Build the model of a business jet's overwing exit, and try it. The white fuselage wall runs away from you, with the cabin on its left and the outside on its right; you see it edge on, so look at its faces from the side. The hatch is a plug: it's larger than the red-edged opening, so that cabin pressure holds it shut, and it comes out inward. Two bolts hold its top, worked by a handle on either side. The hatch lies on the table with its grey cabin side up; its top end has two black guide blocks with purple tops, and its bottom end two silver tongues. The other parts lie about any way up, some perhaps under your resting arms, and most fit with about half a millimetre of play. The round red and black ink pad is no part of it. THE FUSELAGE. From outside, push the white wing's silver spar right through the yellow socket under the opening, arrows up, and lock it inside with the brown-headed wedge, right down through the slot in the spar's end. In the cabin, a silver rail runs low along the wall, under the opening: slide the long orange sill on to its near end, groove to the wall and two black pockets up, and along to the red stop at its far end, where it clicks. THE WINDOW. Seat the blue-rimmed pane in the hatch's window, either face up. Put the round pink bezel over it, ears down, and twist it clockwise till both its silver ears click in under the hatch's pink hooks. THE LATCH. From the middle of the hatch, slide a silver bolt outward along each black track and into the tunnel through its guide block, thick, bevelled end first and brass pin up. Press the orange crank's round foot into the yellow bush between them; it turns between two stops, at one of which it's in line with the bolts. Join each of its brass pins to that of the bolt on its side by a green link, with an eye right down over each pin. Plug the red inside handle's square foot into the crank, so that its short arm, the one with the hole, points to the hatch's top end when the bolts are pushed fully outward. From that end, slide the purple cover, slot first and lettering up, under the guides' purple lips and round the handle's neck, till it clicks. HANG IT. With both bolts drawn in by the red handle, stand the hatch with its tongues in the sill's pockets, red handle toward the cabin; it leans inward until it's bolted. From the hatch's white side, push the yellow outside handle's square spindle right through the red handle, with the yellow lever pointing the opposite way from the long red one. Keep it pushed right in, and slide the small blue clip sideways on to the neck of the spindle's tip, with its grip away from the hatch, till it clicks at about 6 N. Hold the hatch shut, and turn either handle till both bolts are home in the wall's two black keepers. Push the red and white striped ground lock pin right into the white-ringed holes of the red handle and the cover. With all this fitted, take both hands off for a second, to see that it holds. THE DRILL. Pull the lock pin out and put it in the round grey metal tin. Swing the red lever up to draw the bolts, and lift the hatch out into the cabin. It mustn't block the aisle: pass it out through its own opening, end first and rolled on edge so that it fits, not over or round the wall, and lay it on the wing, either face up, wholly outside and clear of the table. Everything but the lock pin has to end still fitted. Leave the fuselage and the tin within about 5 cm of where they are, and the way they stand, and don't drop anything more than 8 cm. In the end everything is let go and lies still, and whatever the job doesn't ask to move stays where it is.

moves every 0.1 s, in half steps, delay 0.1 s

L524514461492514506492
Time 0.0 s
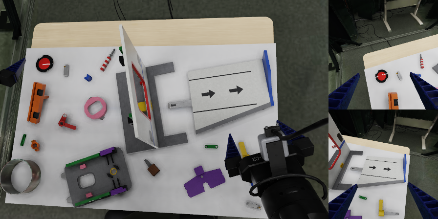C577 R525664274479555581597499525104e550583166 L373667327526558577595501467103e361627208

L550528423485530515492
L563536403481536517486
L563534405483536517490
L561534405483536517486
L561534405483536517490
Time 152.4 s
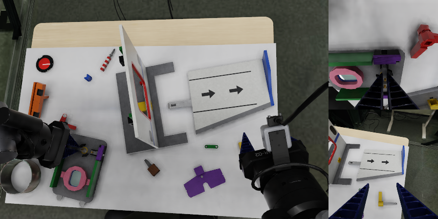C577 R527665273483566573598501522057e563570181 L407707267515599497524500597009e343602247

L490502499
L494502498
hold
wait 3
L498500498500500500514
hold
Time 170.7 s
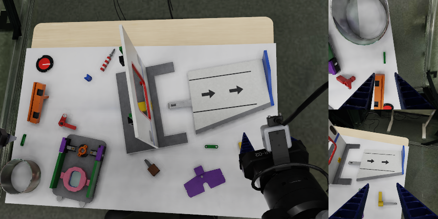C577 R527665273483566573598501522057e563570181 L361695275500600500403500522042e332601218

hold
hold
L504530500500498500491
L508558500500498500491
L510564497500500500489
L504554500500500500493
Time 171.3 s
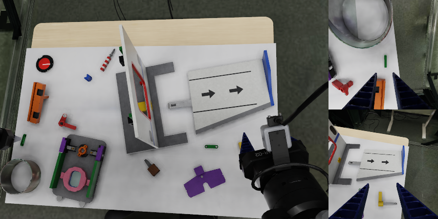C577 R527665273483566573598501522057e563570181 L362702275500600500402500521032e334604218

L504544500
L502536500
L500520500
L504508500e510512495
L510504499e510512494
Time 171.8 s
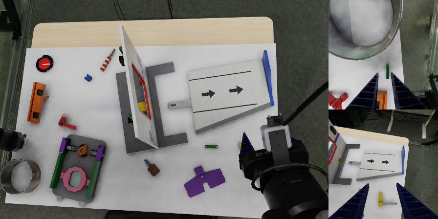C577 R527665273483566573598501522057e563570181 L363711275500600500402500521027e338609218

L512502497
L510498497
L506492498
L504490498
L492484498
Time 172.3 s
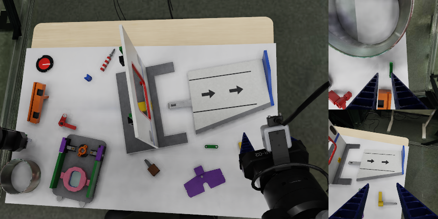C577 R527665273483566573598501522057e563570181 L365710275500600500402500521027e339610218

L482478503
L484484503
L494494500
hold
hold
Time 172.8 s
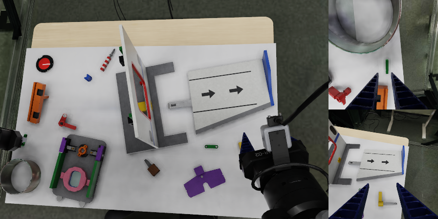C577 R527665273483566573598501522057e563570181 L363707275500600500402500521027e337609217

hold
L500508498
L500516498
L502522500
L504520502
L502512504
L506504502
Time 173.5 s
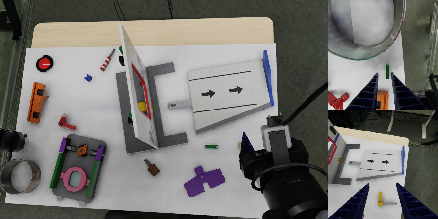C577 R527665273483566573598501522057e563570181 L363711275500600500402500521027e339610217

L508500502
L512498499
L512498499
L514498499
L512500497
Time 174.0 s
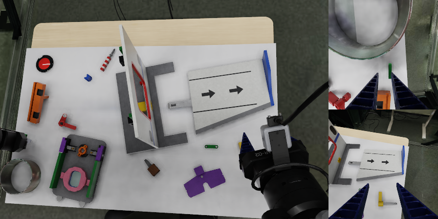C577 R527665273483566573598501522057e563570181 L365711275500600500402500521027e339611217

L512500499
L512500499
L510500499
L506498500
L502500502
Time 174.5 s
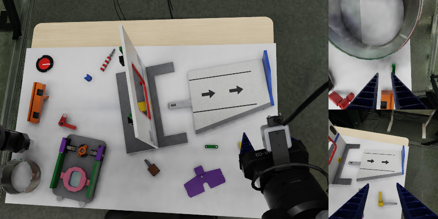C577 R527665273483566573598501522057e563570181 L367711274500600500402500521027e340611217

hold
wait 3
L492498502
L484498505
L474498505
L472498505
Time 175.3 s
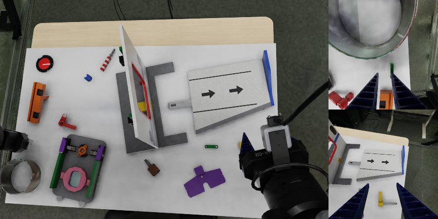C577 R527665273483566573598501522057e563570181 L365711275500600500402500522027e339611217

L478502505
L484506503
L486506503
L488506505
L488502505
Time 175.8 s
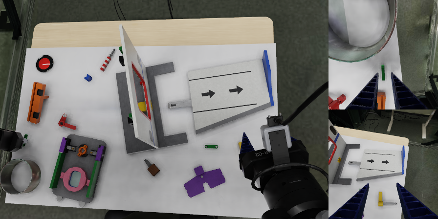C577 R527665273483566573598501522057e563570181 L361712275500600500402500522027e338610218

L490498505
L490496505
L488496505
L488496505
L488496503
